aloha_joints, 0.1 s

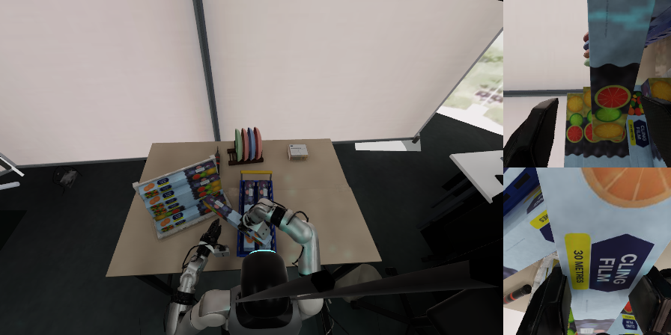R joints -132 -27 98 27 -44 -66 6, 290 57 162, 21 28 -94, -79 61 1, 37. L joints 7 44 14 -35 43 -13 -11, 289 156 170, 91 -42 -1, 0 1 -100, 61. Camera -87 48 1020, 62 -3 -79, -3 -100 2
[0.130, 0.766, 0.247, -0.613, 0.750, -0.223, -0.195, 0.75, -2.306, -0.467, 1.703, 0.473, -0.769, -1.146, 0.112, 0.45]

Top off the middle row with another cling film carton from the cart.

[0.137, 0.790, 0.232, -0.579, 0.720, -0.315, -0.157, 0.76, -2.309, -0.455, 1.685, 0.486, -0.827, -1.155, 0.072, 0.32]
